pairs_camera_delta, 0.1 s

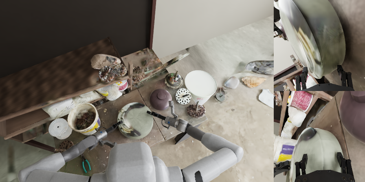R 106 165 1201, -78 -27 57, 54 19 82, 72. L -132 251 1159, 61 -25 76, -49 63 60, 72. Camera 1210, -2 -49 -87

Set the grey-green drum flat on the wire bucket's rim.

R: position x=-39 y=-6 z=-40 rotation rx=-0.3 ry=-4.8 rz=-1.4 | L: position x=+12 y=-30 z=-37 rotation rx=+2.7 ry=+3.4 rz=+0.4 grip=-1
